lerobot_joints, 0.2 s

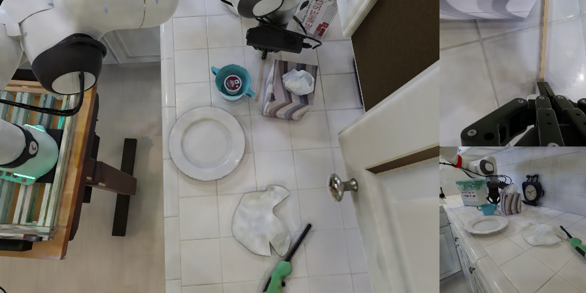R joints 26 54 2 -59 -7 110 -54, 682 329 13, -3 -12 -99, -99 12 2, 3. Camera 574 -157 824, -1 23 -97, 100 6 0
{"j1.pos": 26.2, "j2.pos": 54.1, "j3.pos": 1.9, "j4.pos": -59.2, "j5.pos": -7.2, "j6.pos": 109.8, "j7.pos": -53.6, "grip.pos": 4}

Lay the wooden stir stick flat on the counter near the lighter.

{"j1.pos": 26.9, "j2.pos": 52.2, "j3.pos": 1.8, "j4.pos": -63.1, "j5.pos": -7.2, "j6.pos": 112.4, "j7.pos": -51.3, "grip.pos": 0}
